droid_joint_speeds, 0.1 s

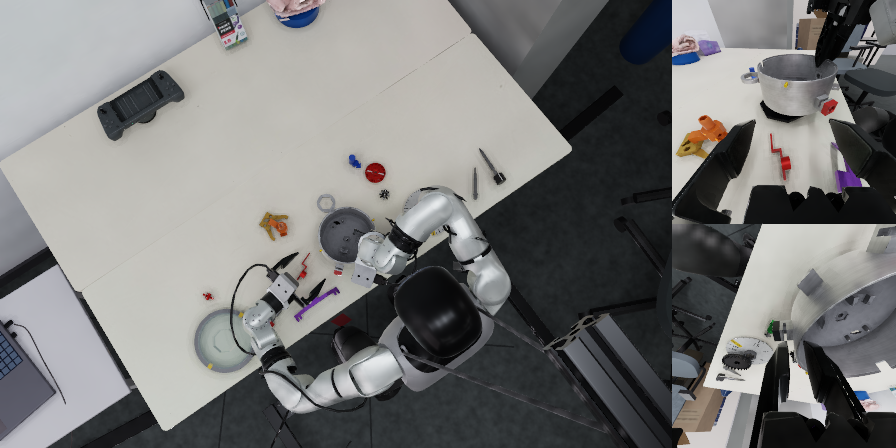R joints -121 -24 100 -25 45 68 47, 221 -28 91, 16 -20 -97, 81 59 1, 15. L joints -21 57 -24 19 -44 -17 -70, 257 130 70, 18 -95 -26, -98 -19 1, 81. Camera 76 163 1440, 17 -10 -98, -56 -83 -1

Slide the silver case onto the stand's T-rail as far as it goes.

[0.04, -0.04, 0.02, -0.04, -0.02, 0.02, -0.06, 0.81, 0.00, 0.00, 0.00, 0.00, 0.00, 0.00, 0.00, 0.00]
